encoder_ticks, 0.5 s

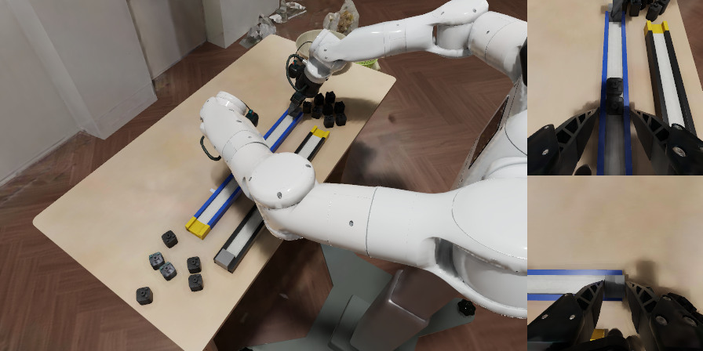R joints -17 -44 -4 -68 110 44 -26, 571 -284 40, 37 3 -93, 7 -100 0, 33. L joints 19 -80 -4 -40 -25 23 -58, 546 -16 55, 3 -43 -90, -100 -8 0, 50. Camera 117 498 799, 37 -50 -78, -80 -60 0
1855,1546,1999,1276,3297,2547,1754,33,2269,1136,2005,1592,1764,2313,1384,50

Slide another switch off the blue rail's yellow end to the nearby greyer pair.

1855,1546,1999,1276,3297,2547,1754,19,2279,1097,2008,1644,1766,2296,1389,23
